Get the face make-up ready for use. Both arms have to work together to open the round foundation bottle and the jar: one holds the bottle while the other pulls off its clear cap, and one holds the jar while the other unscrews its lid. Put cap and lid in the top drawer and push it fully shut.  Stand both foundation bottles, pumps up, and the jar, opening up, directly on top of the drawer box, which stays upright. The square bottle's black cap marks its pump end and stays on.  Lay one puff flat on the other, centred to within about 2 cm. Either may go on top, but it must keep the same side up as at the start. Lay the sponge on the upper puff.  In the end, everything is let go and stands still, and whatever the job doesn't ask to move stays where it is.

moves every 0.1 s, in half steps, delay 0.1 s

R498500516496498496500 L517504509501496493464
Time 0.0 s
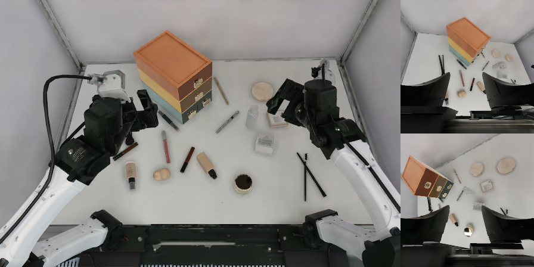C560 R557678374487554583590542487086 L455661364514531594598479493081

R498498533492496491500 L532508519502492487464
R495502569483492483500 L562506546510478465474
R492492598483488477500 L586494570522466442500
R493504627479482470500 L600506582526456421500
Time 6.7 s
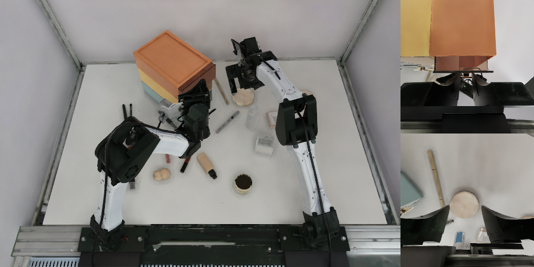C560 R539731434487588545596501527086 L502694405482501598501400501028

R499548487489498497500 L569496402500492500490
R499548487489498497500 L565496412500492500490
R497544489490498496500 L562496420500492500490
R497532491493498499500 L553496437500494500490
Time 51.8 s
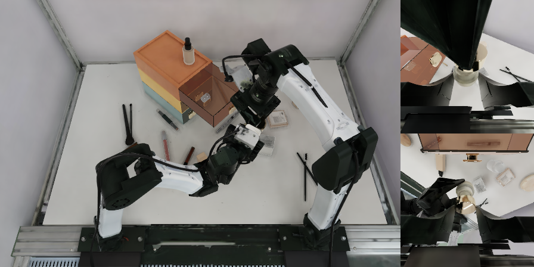C560 R537684364480598510570507571055 L534700366552503585584514448061

R489516508494498500490 L501510499
R487516513 L501508499
R486516514 L501506499
R487514513
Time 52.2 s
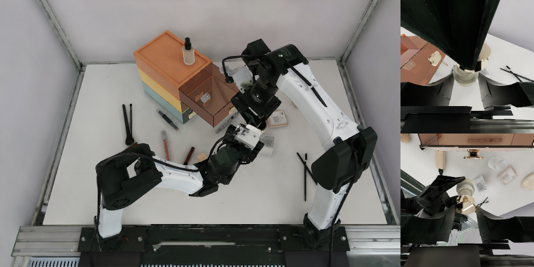C560 R537686365481598508570508571055 L534702366552506585584516448061

R489508511
R493500507 L503496500
R494494506 L503494500
R496496504 L503492500
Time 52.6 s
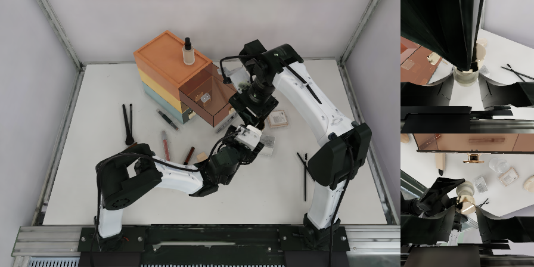C560 R536687365481598507570509571055 L534702366552507585583517447061

R497498503 L503492500
L503492500
L503492500
L501494501
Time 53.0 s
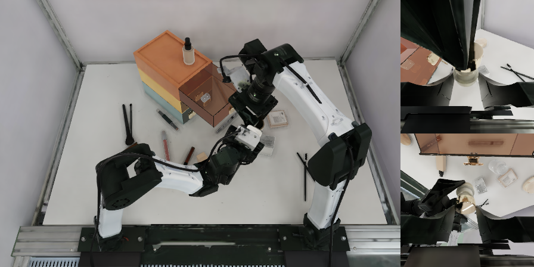C560 R536687366480598508570509571055 L534702366553506585583517447061

L501494501
L500496500
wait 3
R501484510506500500490 L489496483501498507490
R504470521511502500490 L476494467501498516490
R502442545523502500490 L444490440500496534490
R504424564531502497490 L412486418500492548490
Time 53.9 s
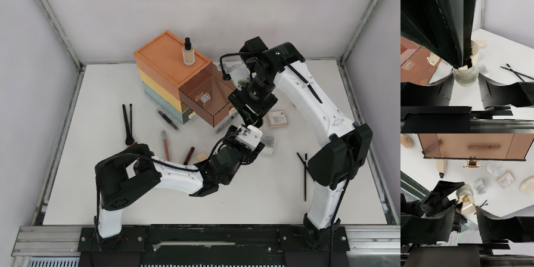C560 R535682368477596513570507572055 L534700364553508584582519447061

R478420592542504506490 L365486417502486562490
R454426607548504512490 L332494429504480572490
R437428601544512524490 L308506467502472574490
R424420597539520537490 L299512495498466572490
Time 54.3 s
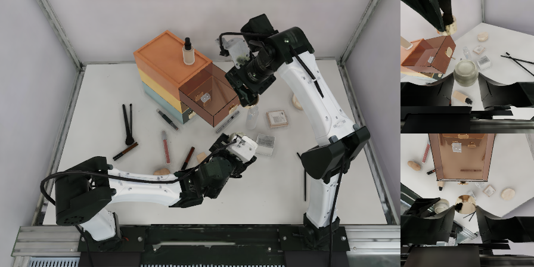C560 R528668382469589535569495572055 L517690350549516586579535449061

R438446574525522534490 L303508536492460555490
R454470556511522528490 L307506566488454539490
R461516549501516518490 L324496589481454518490
R460544556497512511490 L348486593477458500490
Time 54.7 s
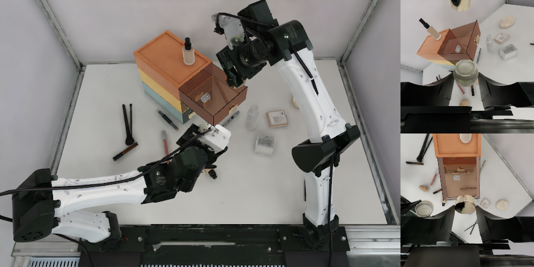C560 R521662391461579547575498566055 L487682361525524594584543467061

R466568551497508506490 L379468596480466480490
R470578546496506504490 L401446599488472465490
R478572532496506501490 L418436611496480456490
R484536524503506506490 L432430622502486451490
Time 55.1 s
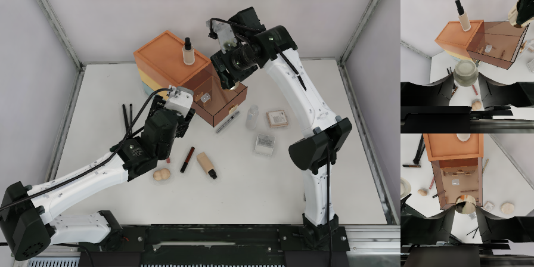C560 R518675394464584541576501565055 L471673377511525596594529482061

R484518524504506504490 L458426637512498452490
R487524521500504500490 L482428650519510454490
R486536520494504494490 L510448658523522463490
R486558522489504489490 L525458663526530469490
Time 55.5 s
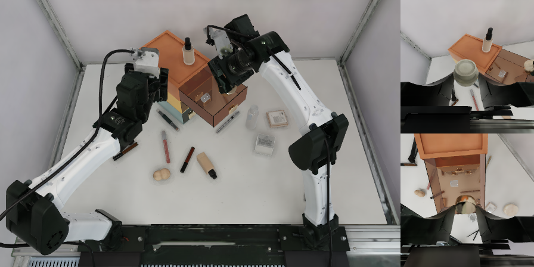C560 R516679397464584541576501565055 L460663403511516598599507488061

R490570521485506487490 L531476666526530478490
R498572513482506484490 L528490666524530482490
R504554507486506486490 L520510643517522489490
R506534509492508489490 L514526620511514494490
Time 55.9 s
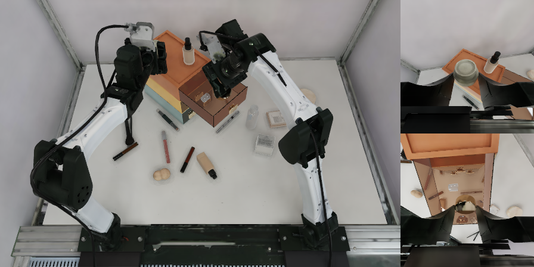C560 R514689399468588534575502566055 L461666425520510597598501479061

R507518504494506491490 L513528585507508499490
R506512503497506494490 L514526562504506501490
R508510503497506494490 L508510537506504500490
R508510503500506494490 L503498523506502500490
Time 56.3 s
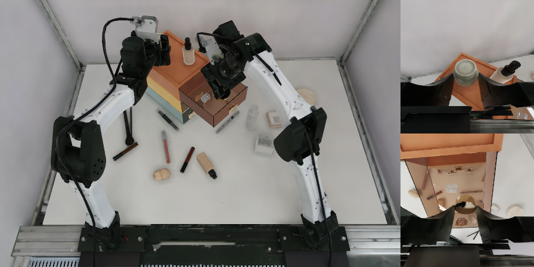C560 R514690399469589533576502565055 L464672436524511596597500476061

R508510503499506496514 L498492513507502499490
R507510504500506494510 L497490511507500499490
R506510503499506496508 L496494510506500500490
R504510501499506496500 L496496510
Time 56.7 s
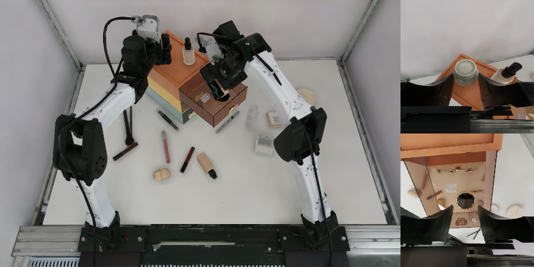C560 R514690399470589534576501565065 L464671436524510596597500476061

R501510501 L496496510
R500510500 L497498508
R500508500 L500500506
hold
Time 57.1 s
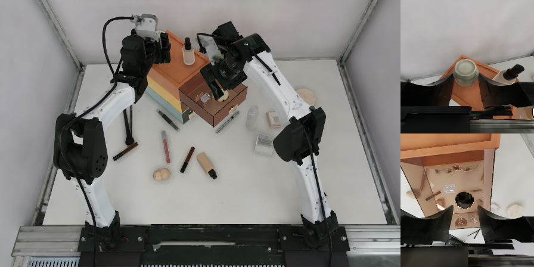C560 R515691399472590534578500563064 L463671438524509597597500476061

R501478499506500506500
R499454499513500513500
R500422497521500521500
R500380497532500530500
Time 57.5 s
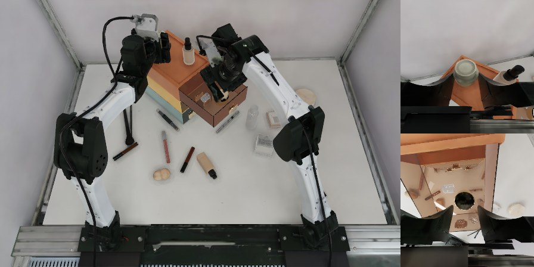C560 R515694398473591532578501563064 L463671438524508597597500476061

R503350494538500533500
R506342492538500533500
R511356483527498527500
R517378472517498520500
